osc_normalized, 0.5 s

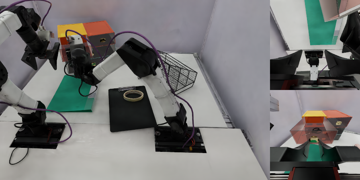R 322 192 211, 92 38 10, 38 -92 -3, 35. L 211 308 213, 31 -4 -95, 0 -100 4, 88. Camera -437 -137 637, 76 3 -65, 4 -100 0

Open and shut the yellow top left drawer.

[0.364, 0.167, 0.011, -0.010, 0.002, 0.011, 0.99, 0.000, -0.005, 0.004, -0.006, 0.003, -0.011, -0.95]
